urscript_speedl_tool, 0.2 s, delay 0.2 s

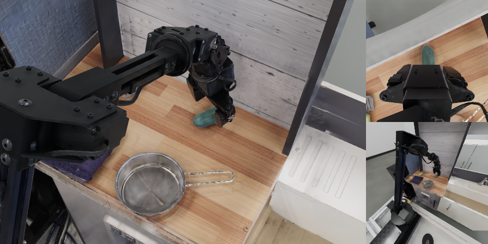R 44 575 429, 13 99 10, 56 1 -83, 52. Camera 612, 0 82 57, 100 0 0

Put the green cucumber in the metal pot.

speedl(in_tool([-0.005, -0.002, 0.026, 0.00, 0.00, 0.00]), a=5)
rq_move(0)
